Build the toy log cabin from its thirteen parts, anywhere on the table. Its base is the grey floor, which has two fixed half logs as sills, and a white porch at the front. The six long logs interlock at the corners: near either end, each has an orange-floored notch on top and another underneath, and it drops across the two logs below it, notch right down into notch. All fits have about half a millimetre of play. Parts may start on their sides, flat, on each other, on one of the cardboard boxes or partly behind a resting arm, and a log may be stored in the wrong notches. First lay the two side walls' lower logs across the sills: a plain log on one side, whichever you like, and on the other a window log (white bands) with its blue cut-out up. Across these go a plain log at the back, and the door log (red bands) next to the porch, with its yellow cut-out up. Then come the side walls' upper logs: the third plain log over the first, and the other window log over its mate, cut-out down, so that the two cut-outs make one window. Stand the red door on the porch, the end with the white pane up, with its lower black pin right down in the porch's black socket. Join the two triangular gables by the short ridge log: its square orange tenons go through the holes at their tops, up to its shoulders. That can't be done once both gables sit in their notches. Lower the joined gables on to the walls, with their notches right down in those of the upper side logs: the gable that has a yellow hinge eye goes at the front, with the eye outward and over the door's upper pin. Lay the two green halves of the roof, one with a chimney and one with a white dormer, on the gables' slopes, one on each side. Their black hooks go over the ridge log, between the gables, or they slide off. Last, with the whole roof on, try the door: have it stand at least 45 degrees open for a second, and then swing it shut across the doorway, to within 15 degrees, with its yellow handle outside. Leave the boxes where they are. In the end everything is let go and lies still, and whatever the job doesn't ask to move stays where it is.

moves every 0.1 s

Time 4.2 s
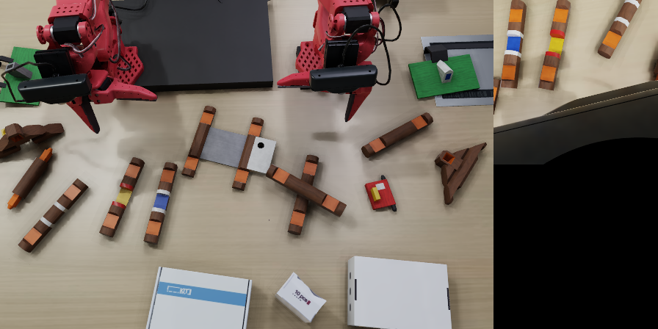C569 R442647320503590456401509511116 L534649327504592461600495497116

R511501492506501496460 L503500498501492502460
R521503484512502494460 L506498496502483505460
R528504483514501495460 L508499496503481505460
R531505485514502497460 L507499497502482505460
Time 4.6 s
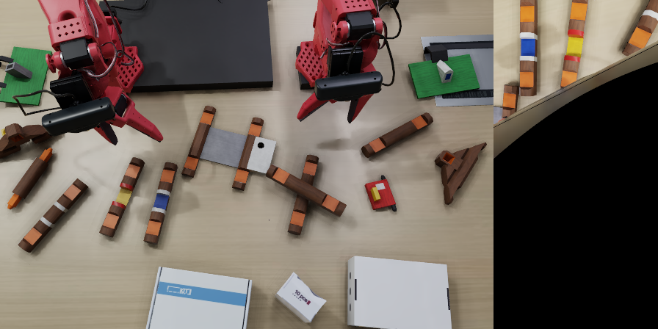C569 R450649315508596473402513517068 L536650326506594467599500516070

R522503490510502499460 L505498497501487503460
R523503494510502500473 L505497497501489503471
R530505495513503502488 L506498497502486504486
R527504496510502503500 L505498497501487503500
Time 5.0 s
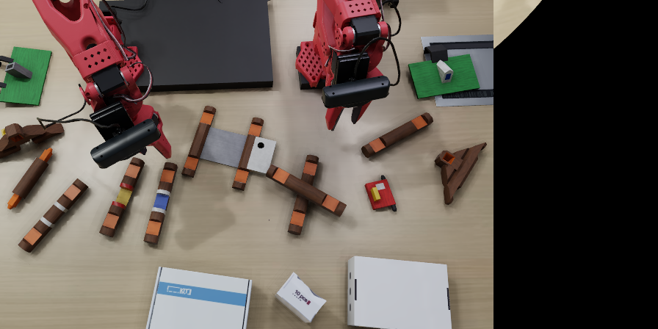C569 R462650312507599487403510522035 L537650325507595470594503533035

R528503499509502504500 L505498497501487503500
R532504502510503506500 L506498498501486503500
R532504502508502506500 L506498498501487503500
R518502501504501503500 L507498497501484503500
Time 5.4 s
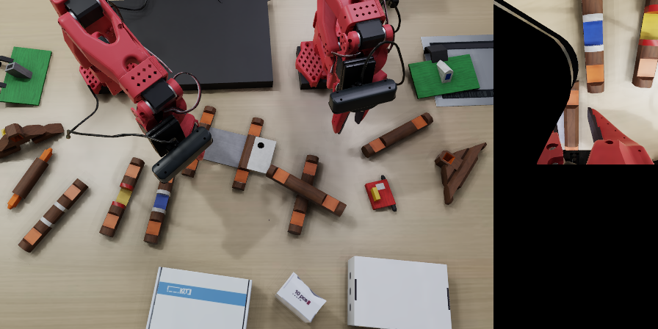C569 R473651312500600499404500526035 L539650325508596474586506550035

R505501500 L509498497502481504500
L510498497502481504500
R499502502 L510498497502481504500
R499502501 L510499497501480504500
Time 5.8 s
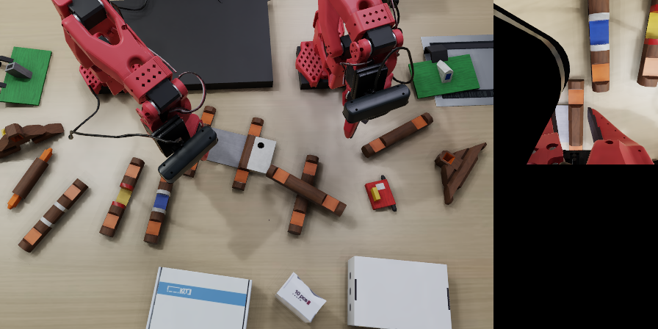C569 R474651312500600499404500526035 L543651324509598480569509571035

R499502501 L510499497501480504500
L510499498502480504500
L510498498501480504500
L510498498501480503500
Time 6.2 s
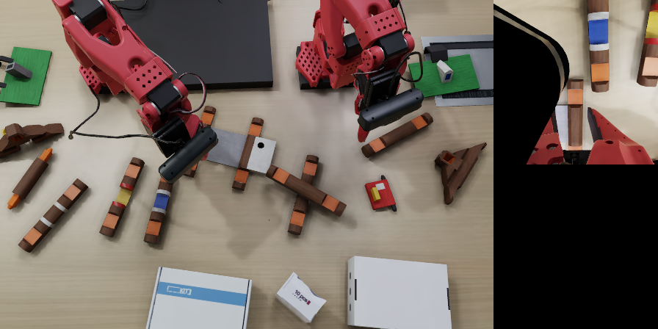C569 R474651312499600499404500526035 L546651324508599485546509588035

L510499498501481503500
L511499498502481503500
L511499499502480504500
L511499500502480503500
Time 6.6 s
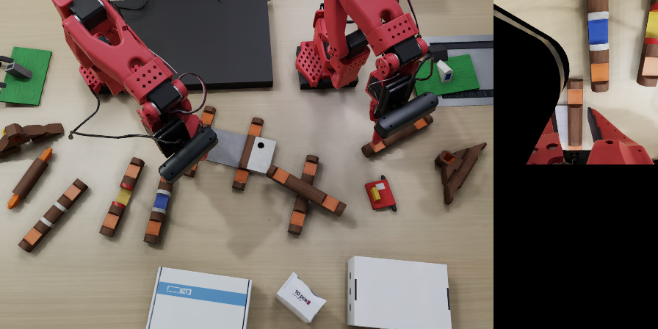C569 R474652312499600499404499526035 L550651324507599491520508598035

L510499502503480504500
L510499501502480503500
L510499501502480503500
L510499502503480503500
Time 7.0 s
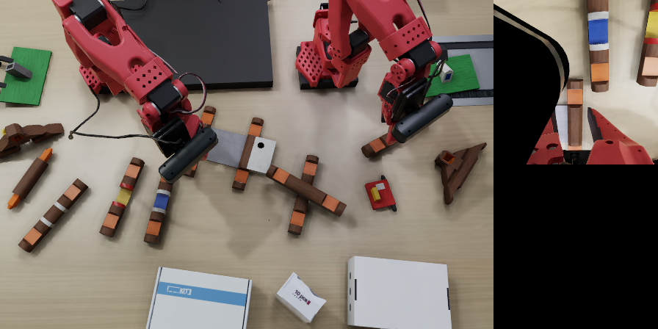C569 R474652313499600499404499526035 L554651324505600495492506600035

L511499502502480503500
L510499503502482503500
L508499503503484503500
L507499502502487502500
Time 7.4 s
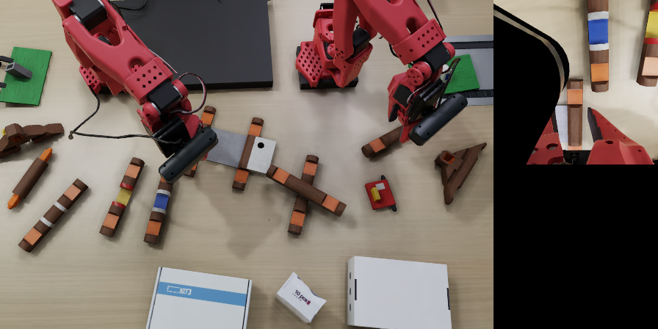C569 R474652313499600499404499526035 L557651324503600498469503595035

L506499503502487502500
L507499503502486502500
L507500503503487503500
L504499502502492502500
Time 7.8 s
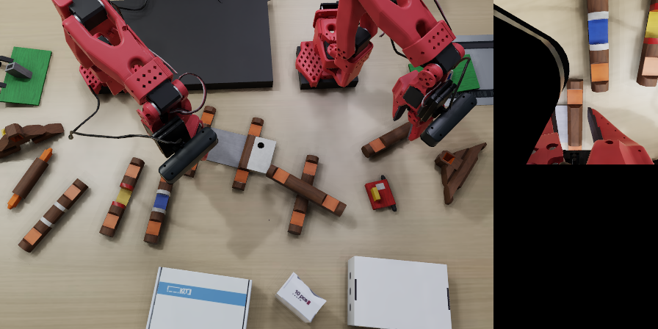C569 R474652313499600499404499526035 L559651325501600501454500589035

L501499501501497501500
hold
hold
hold
hold
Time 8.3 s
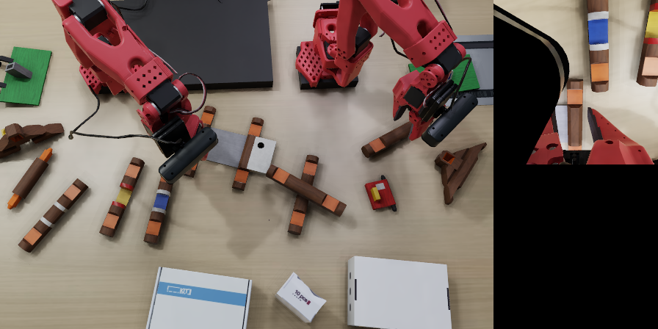C569 R474652313499600499404499526035 L560651325500600501453499588035

hold
hold
hold
hold
R499507500 L499507500
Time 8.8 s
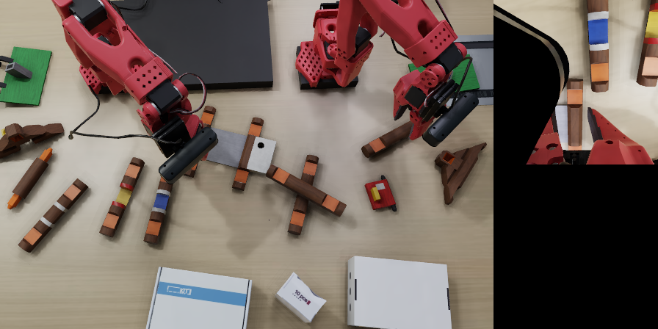C569 R474652313499600499404499526035 L560651325500600501452499588035

R499513500 L499513500
R499514500 L499514500500501500500
R499510501 L497512501
R499508500 L498510500
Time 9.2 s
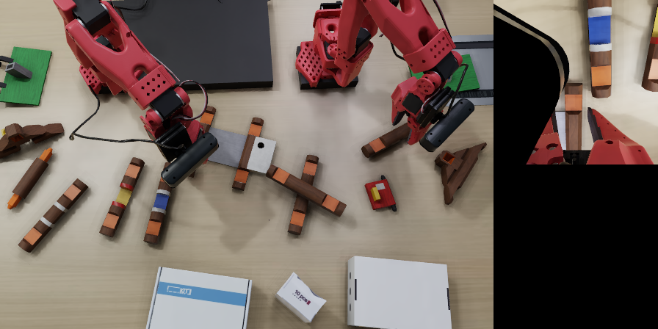C569 R474656313499600500404499526035 L560655325501600501452500588035

R500508500 L498509501
R500508500 L498509501
R500507499 L498509501
R500507500 L498508501
